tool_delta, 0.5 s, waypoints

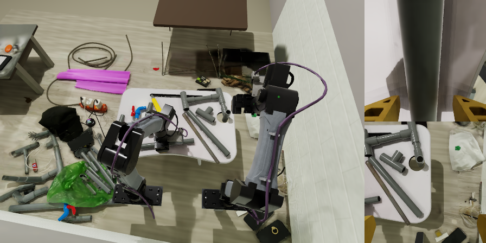R 239 624 399, 2 87 49, 100 1 -5, 93. L -99 930 382, -1 100 -1, 11 0 -99, 45. Camera 946, -1 88 48, 100 1 0

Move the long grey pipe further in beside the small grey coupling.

L500499489500500500455
